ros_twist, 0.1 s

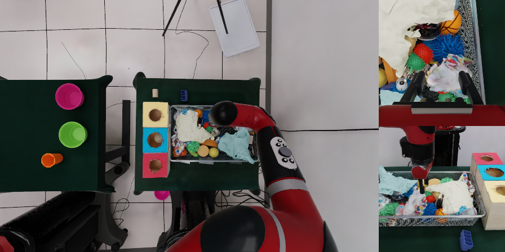R 673 -85 160, -2 2 -100, 97 -25 -2, 45. Camera 628 50 1036, 1 -2 -100, -2 -100 2

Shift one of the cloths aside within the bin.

twist: {linear: {x: -0.174, y: -0.230, z: -0.001}, angular: {x: 0.01, y: -0.04, z: 0.81}}
gripper: {position: 0.046}
